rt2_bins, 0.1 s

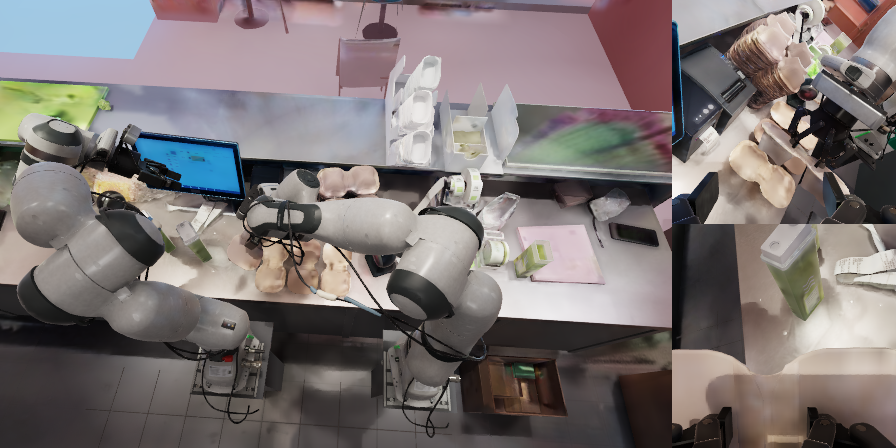R 283 253 239, -14 56 -81, 95 -17 -28, 53. L 370 436 413, 2 -81 -58, -73 -41 55, 82. Camera -180 -33 1250, 47 2 -88, 6 -100 2

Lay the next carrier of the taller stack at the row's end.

0 128 136 114 109 120 136 104 128 127 128 127 128 127 20
